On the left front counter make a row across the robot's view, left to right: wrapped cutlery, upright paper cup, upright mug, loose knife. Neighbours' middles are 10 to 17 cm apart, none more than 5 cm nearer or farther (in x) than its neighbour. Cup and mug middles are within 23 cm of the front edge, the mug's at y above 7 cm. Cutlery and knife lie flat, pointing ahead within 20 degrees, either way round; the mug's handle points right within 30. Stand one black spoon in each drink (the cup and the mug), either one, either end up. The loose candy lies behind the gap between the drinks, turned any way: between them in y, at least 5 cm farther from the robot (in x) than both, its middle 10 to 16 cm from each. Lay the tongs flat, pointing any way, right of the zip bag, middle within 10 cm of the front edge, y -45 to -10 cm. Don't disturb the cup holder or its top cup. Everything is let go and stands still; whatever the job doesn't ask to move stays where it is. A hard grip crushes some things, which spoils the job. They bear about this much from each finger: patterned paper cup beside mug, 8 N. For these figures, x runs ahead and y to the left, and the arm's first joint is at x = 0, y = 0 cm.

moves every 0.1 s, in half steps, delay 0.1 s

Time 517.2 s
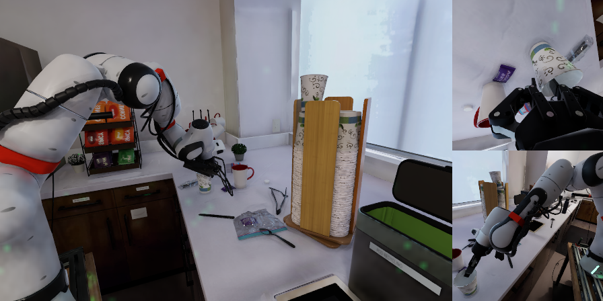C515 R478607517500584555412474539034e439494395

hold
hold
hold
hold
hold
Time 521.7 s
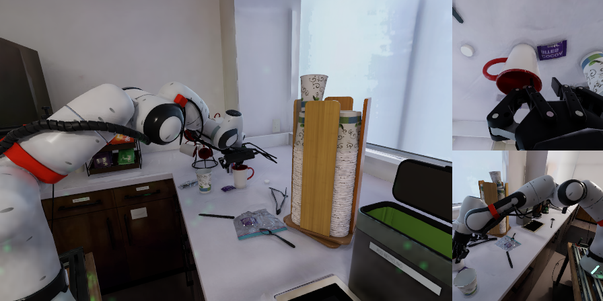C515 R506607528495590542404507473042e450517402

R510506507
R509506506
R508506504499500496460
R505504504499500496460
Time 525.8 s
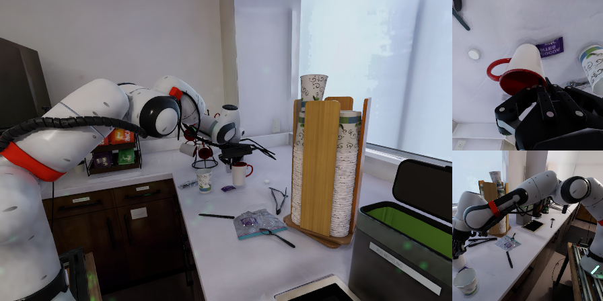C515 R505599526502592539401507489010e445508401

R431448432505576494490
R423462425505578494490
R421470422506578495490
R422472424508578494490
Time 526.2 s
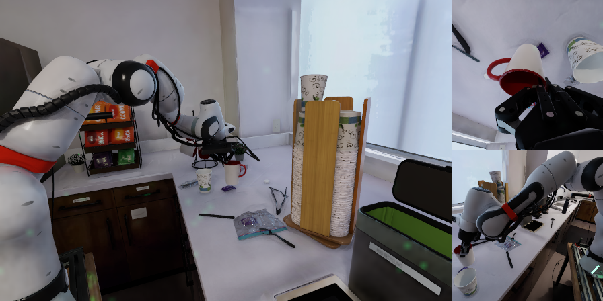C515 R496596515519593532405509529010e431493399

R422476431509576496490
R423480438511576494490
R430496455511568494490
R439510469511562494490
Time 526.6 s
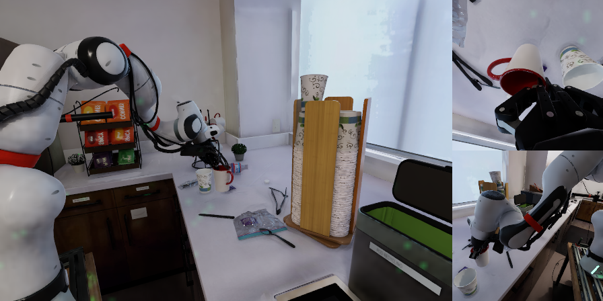C515 R486596502533592520426512566010e417484398

R455530487510544497490
R470544500508530497490
R487540515506514498490
R496534528506504495490
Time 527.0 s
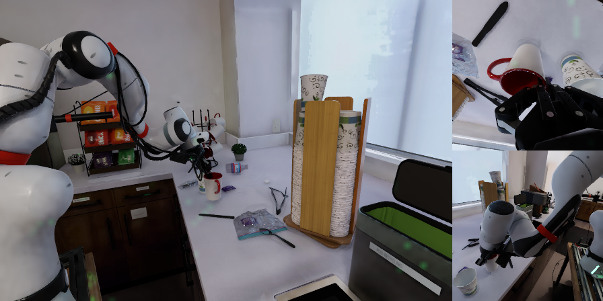C515 R480603495536592513443511581010e410483399

R501524537506496495490
R500516543509492496490
R498506547509492496490
R496498548509492496490
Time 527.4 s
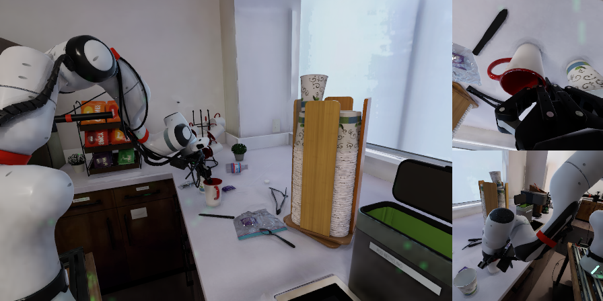C515 R480607494537592512445511582010e410485401

R497496545508492497490
R495496546508490497490
R495496546508490497524
R495496546508490497524
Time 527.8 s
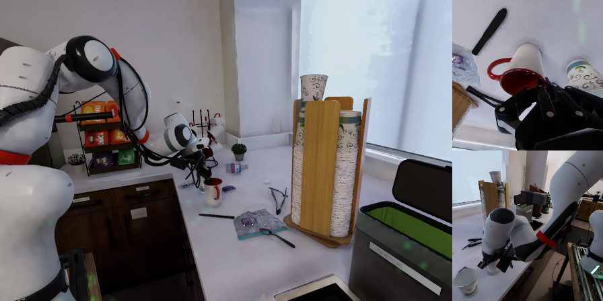C515 R480607495537592513444511582010e410485401

R496496541505492496524
R497500530503494498515
R499504518500496497505
R500506510
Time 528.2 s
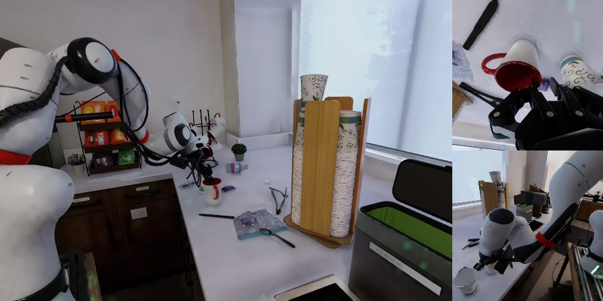C515 R480606499538591517442509581034e409486402

R501506502
R502502499
hold
hold
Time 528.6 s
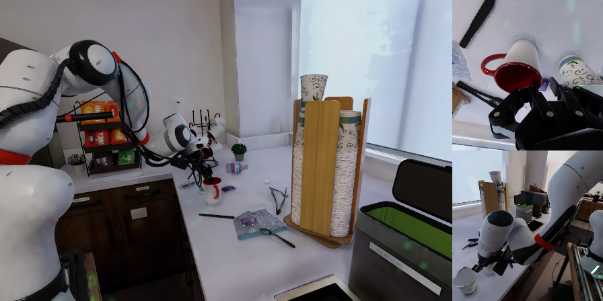C515 R480607500539591517442510581034e409487403

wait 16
R498502497
R498502497
R498502497
R498502497
R498502497
R498502497
hold
hold
hold
hold
R494470499
R490444497
R493416480501506504500
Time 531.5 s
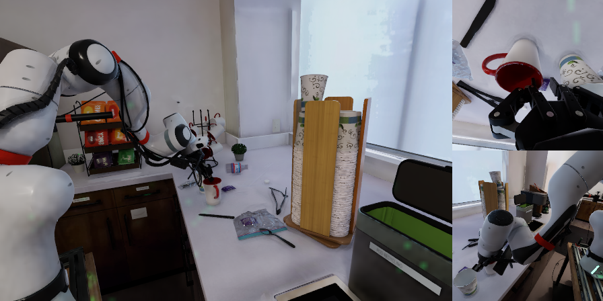C515 R480605500539591517442510581034e409485401

R498398464499514508500
R520420424500534520500
R537450394500552530500
R553482372501566537500
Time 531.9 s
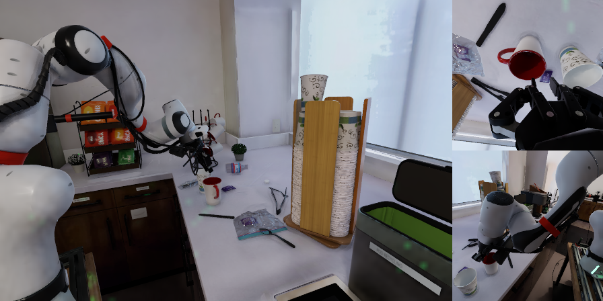C515 R482592493534593512452507588034e410479393

R561500365503574540500
R562508367503578540506
R557508371503580540506
R553528379505578539506
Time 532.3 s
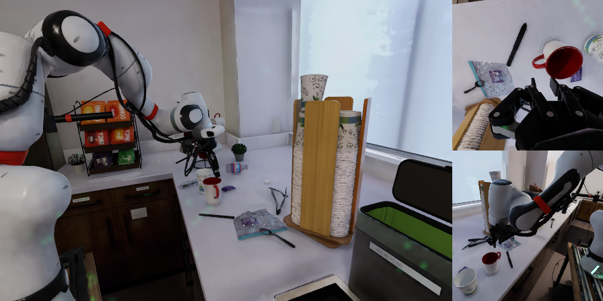C515 R493592470518598501487501599040e414476387

R551548386506576538500
R536590419505558529500
R525626453502540519500
R511644489500522510500
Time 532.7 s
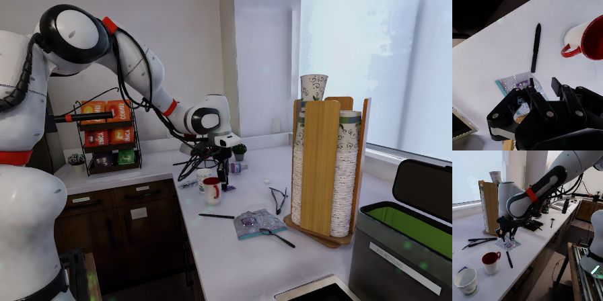C515 R499600453501600500518500598041e419477386

R505650514502512503500
R507630522503506500500e545560562
R511608521e541554547
R516566518504504499500
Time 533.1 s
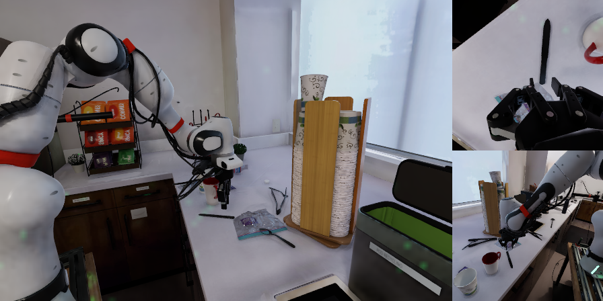C515 R497620452499600498521502598041e423483393

R522534519506506498500
R521514521506506498500
R520506523506504498500
R517506522507504500500
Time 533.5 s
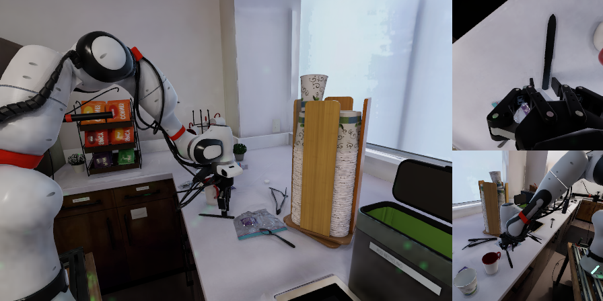C515 R498623452499600498521502598041e426485395

R516508521507504500500
R515510516504504499500
R513510510
R508510507
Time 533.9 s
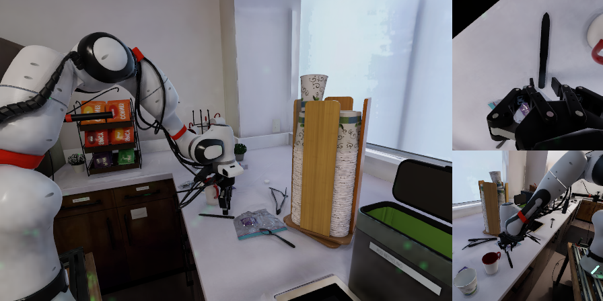C515 R500623454500600500523500597041e426486395

R504506505
hold
hold
hold
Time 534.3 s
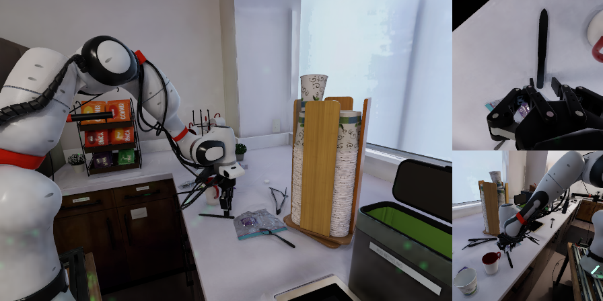C515 R500624455500600500523500597041e427487396

R499496498
R498498497
R498498497
R498498497
R498498497
R498498497
R498498497
R498498497
R498498497
R498498497
R498498497
R498498497
R499504498
R500510500
R500512500
R501518502
R502522503
R504526505
R505528506
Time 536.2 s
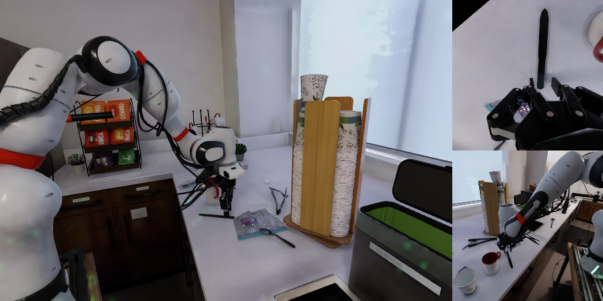C515 R500625454499600500523500597041e427487397

R505530506
R506526508
R506524508
R507524510
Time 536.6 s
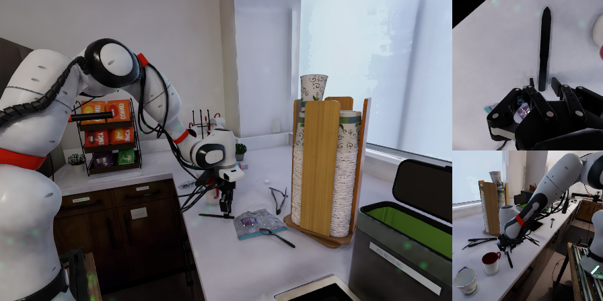C515 R500628454499600500523500597041e428488397

R507522510
R507524510
R507524510
R507524510
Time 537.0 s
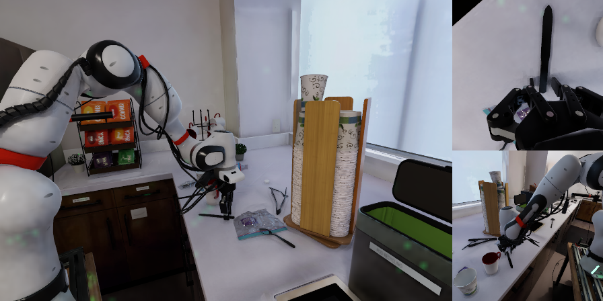C515 R500629454499600500523500597041e428489398

R508524511
R507524512
R507524512
R507528512
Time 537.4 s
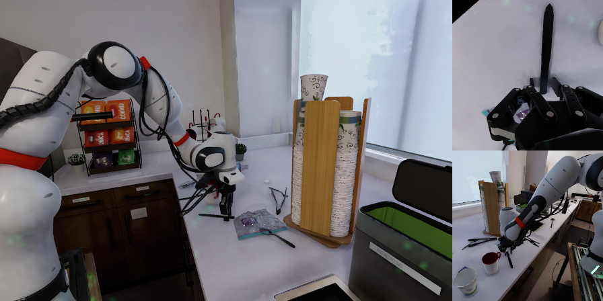C515 R500630454500600501523500597041e428490398

R507532510
R507534510
R507538510
R500500500
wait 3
R500500500500500500460
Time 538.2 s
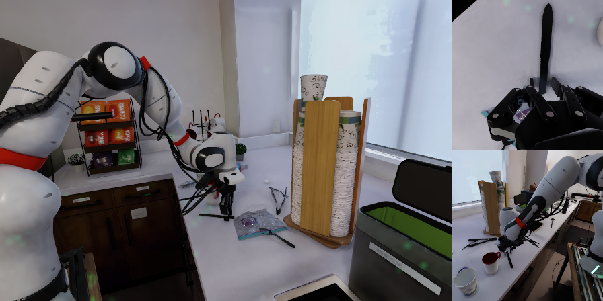C515 R500630454500600501523499597041e429490398

R500500500500500500460
R500500500500500500462
R499504498500500500472
R499504498500500500481
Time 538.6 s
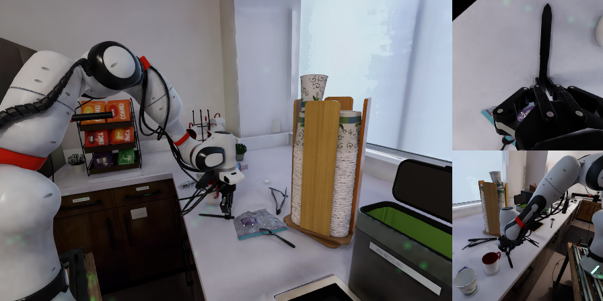C515 R500629454500600501523499597015e428489398

R499504498500500500485
R499504498500500500485
R499504498500500500485
R499504498
R499504498
R499504498
R499504498
R499504498
R499504498
R499504498
R499504498
R499504498
R499504498
R499504498
R499504498
R499476498
R500450500
R510438513500476500490
R522432526498454501490
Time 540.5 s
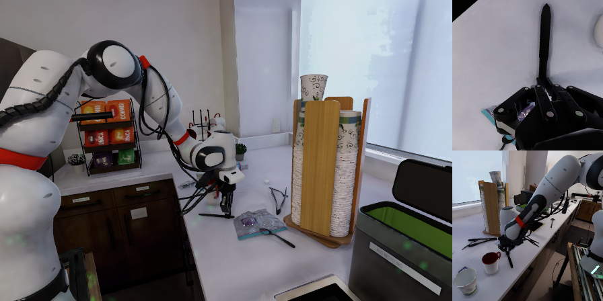C515 R500627455501600502521498598015e428489397

R532444536497434502490
R544460547497422502490
R551476554496416501490
R555488556496414501490
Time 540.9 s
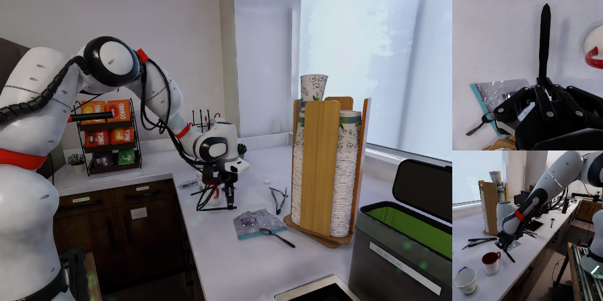C515 R504620460500600502484498599015e430488395

R555502556496420501490
R553510553496426501490
R544528542496448501490
R534542532496464501490
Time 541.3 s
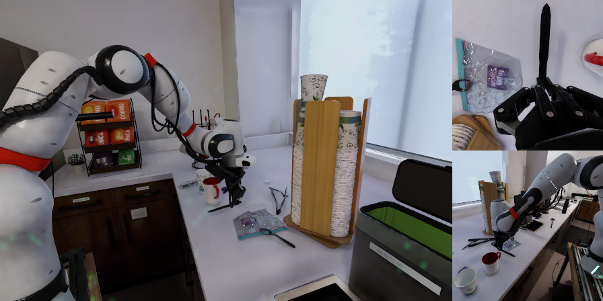C515 R510621466500600502449498586015e435492397

R524542522496480501490
R518536517496488501490
R517526515496494498490
R517516515
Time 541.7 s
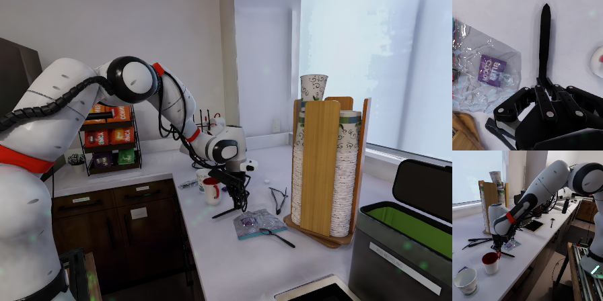C515 R510627467499600501443499582015e438497399

R518508517
R518502517
R518498517500498497517
R518498517500498497517
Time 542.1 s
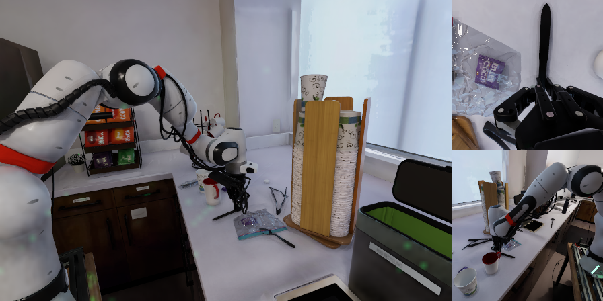C515 R510629467498600500442499582015e438498399

R518498514500498497517
R518498514500498497509
R514500512
R510500507
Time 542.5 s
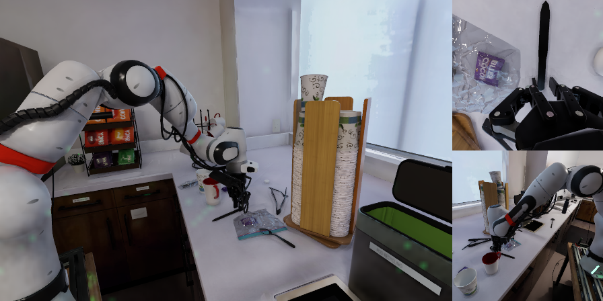C515 R512628468500600501442499581032e438498400

R505502504
hold
hold
R498498497
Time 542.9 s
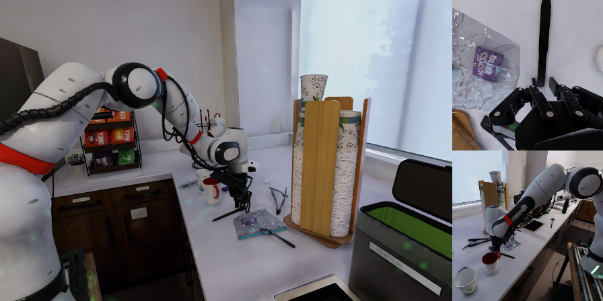C515 R513629469500600501442499581032e439499400

R498496497
R498496497
R498498497
R496498495
R496498498
R498496497
R499496498
R499496498
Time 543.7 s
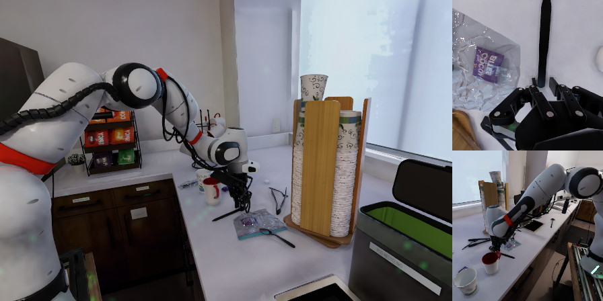C515 R513628469500600500442499581032e439500400

hold
hold
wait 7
R502476499499498498500
R503452500499496498500
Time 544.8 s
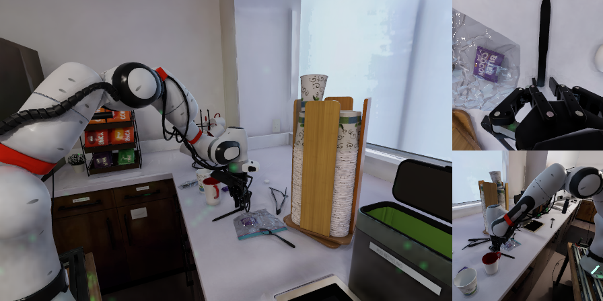C515 R513628469500600500441500581032e439499400

R531442511492476493500
R558442523487456487500
R585456536483442481500
R600472545482434476500
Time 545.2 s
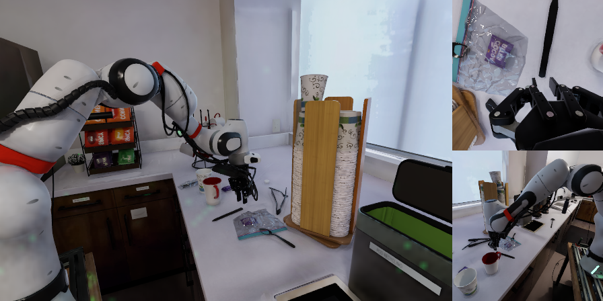C515 R519618470505600496428507569032e439498399

R607486551482430473500
R611496556482426473500
R613500559485426471500
R615498561488426471500
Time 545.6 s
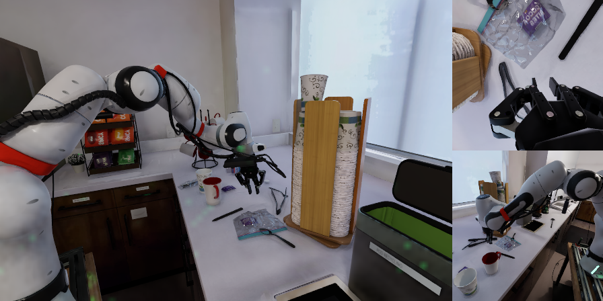C515 R533613475521597491410522538032e441503401

R608504559494434472500
R604512557498440474500
R580534545501460482500
R559552538501476489500
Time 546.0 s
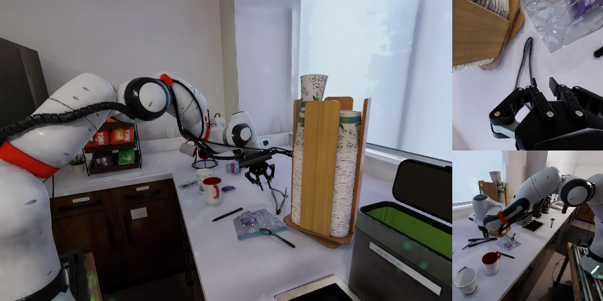C515 R546612479534594495406534509032e444510403

R537548535502486493500
R524536535505492494500
R517520535506494495500
R514512532506494495500
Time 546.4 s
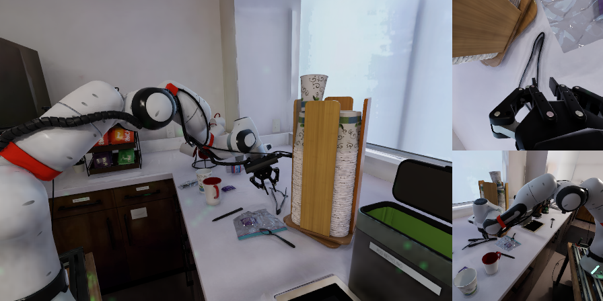C515 R550616480535594495407535505032e447514404

R512508529506496495500
R511510527505496496500
R507512522505496496500
R505512516
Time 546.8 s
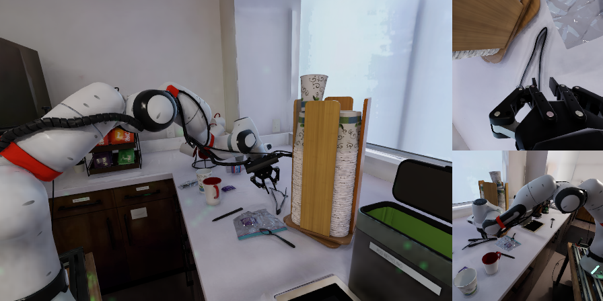C515 R551616482536593497407537504032e447516405

R502508509
hold
hold
R499494498
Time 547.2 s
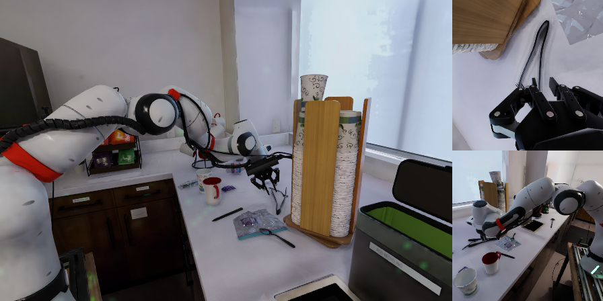C515 R551618484537593498407537504032e447518405

R499496498
R498498497
R498498497
R498498497
R498498497
R498498497
R498498497
R498498497
R496498498
R496498498
R496498498
R498498497
R496500495
R496500495
R496502495
R496502495
R502518493
R508534491
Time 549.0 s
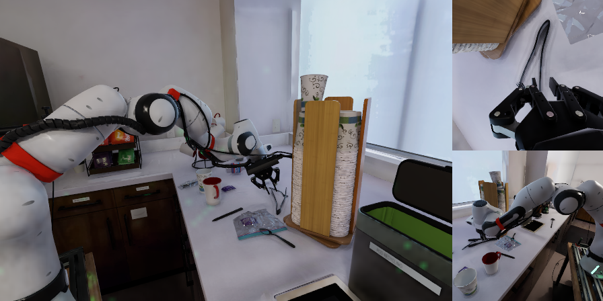C515 R551618483537593498407537504032e448518405

R513544490500498503500
R518550494
R520546500
R522538509
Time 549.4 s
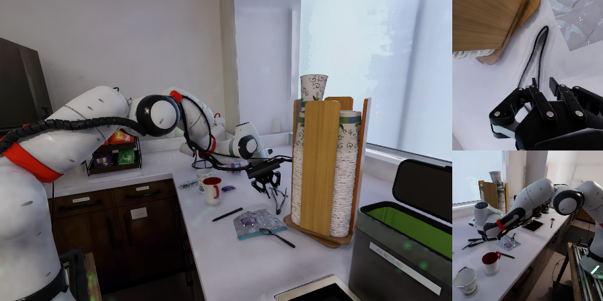C515 R552623480535594497406535503032e449519405

R521530517
R521524521505498496500
R520518523506498495500
R521514521506498495500
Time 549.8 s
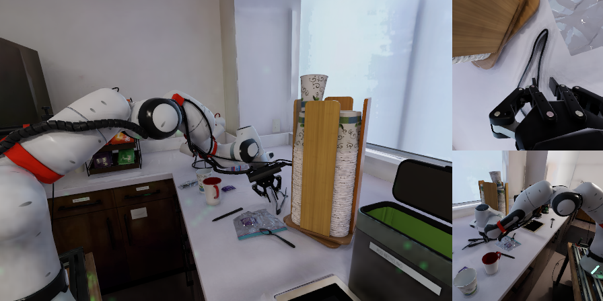C515 R552626479535594496406535503032e450521404

R520512520505500496500
R520512520505500496500
R519512521505500496468
R517512519505500496468
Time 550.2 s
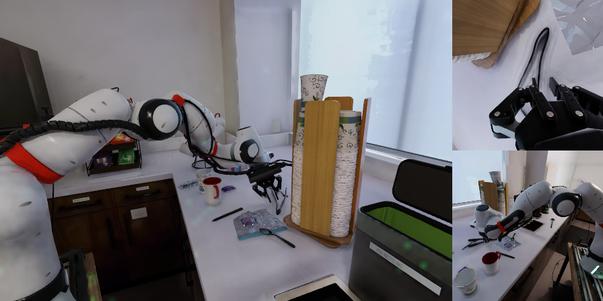C515 R552626480535594497406535503029e450522405

R516510518505500496471
R514504515503500498481
R508500511503500498491
R502502506
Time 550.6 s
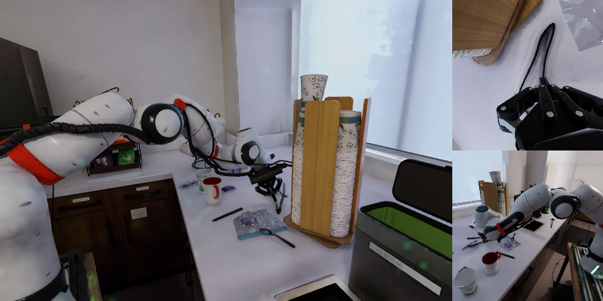C515 R555627482537593498407537503004e450524405

hold
hold
hold
R496500498
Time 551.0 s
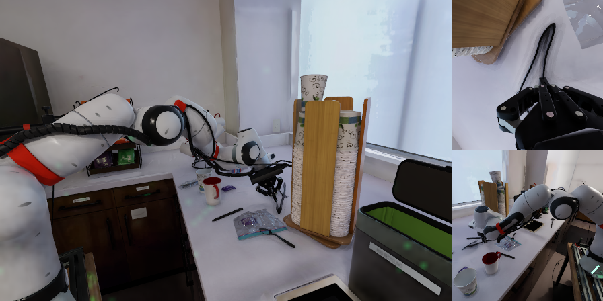C515 R555627482537593499407537503004e451525405

R496500498
R496500498
R496500498
R496500498
R496500498
R496500498
R496500498
R496500498
R496500498
R498500497
R498500497
R498500497
R498500497
R498500497
R498500497
R498500497
R498500497
R498500497
R498500497
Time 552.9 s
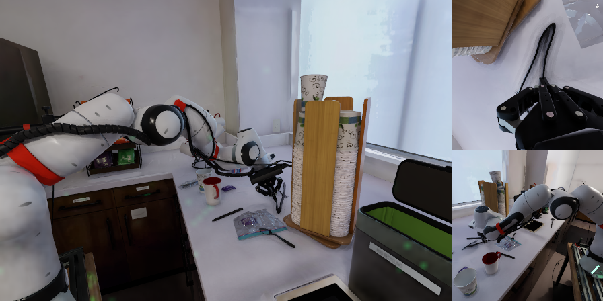C515 R555627482537593499407537503004e450525405

hold
hold
hold
hold
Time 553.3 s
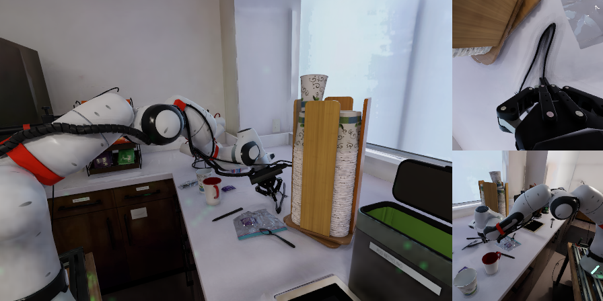C515 R554627482537593499407537503004e450524405

hold
R499470498
R496440498
R461418492500498503497
R425400487499496506497
R379400474499494511497
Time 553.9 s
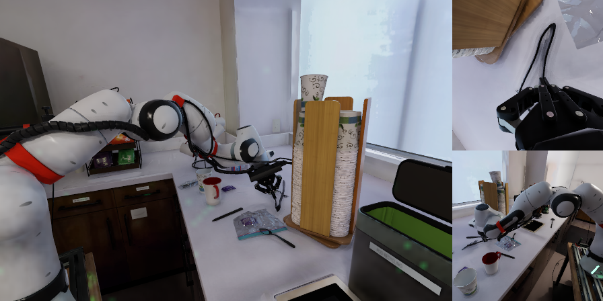C515 R551621482536593499407536503004e447517404

R349404464500492513497
R341418433501490514497
R347430405501490514497
R378450367501488514497
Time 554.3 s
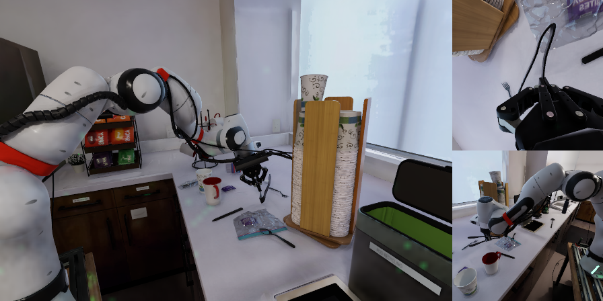C515 R531611476529596499404529499004e439498398

R407466342501488512497
R434478329504488512497
R450486326504490512497
R458488330504490509497
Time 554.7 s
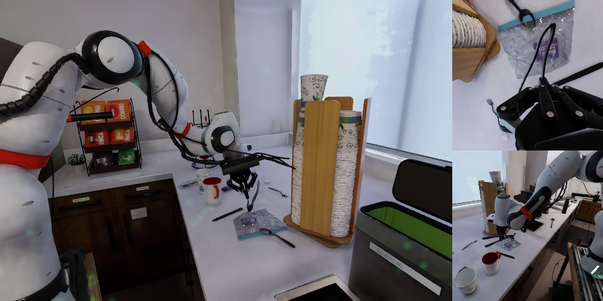C515 R519611451521598498402521494004e433483385

R465486338504488509497
R467486344504488509497
R469484347506488508497
R473484349505488506497
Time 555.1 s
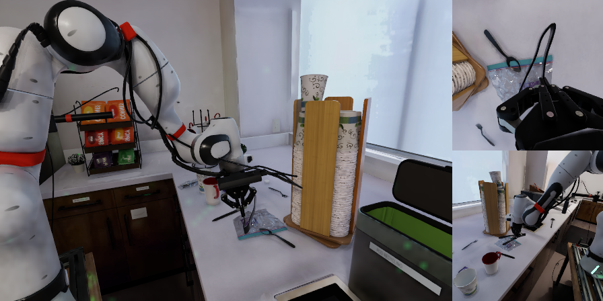C515 R513613423514599498401514490004e429475373

R476486350505488506497
R479486350505488506497
R481486351504488505497
R487486349504488505497
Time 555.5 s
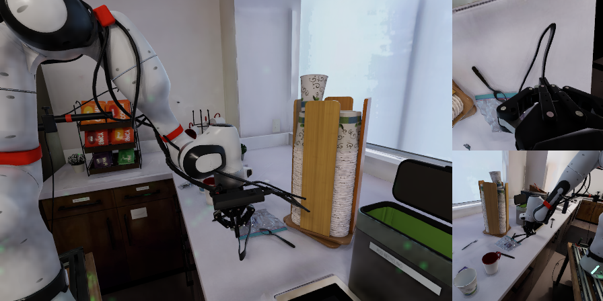C515 R506615397506600499401506485004e425470363

R492488348502490503497
R501492346502490503497
R508496346502490503497
R520500359502490503497
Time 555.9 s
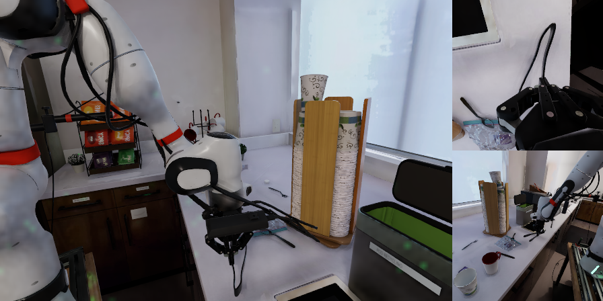C515 R502617372501600499402501481004e423468356

R531502373501490504497
R535516410501492502497
R536534442501494502497
R536540475
